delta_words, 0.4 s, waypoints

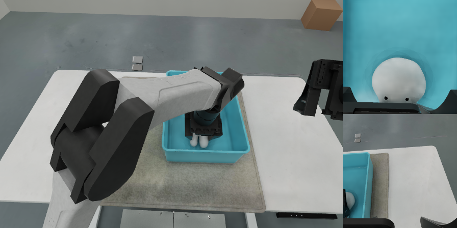R 316 319 261, 8 67 74, 99 1 -11, 73. L 95 517 303, 0 95 32, 100 0 0, 50. Camera 548, 1 79 61, 100 -2 0

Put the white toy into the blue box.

R right 0 L away 1 tipaway 0 open 24
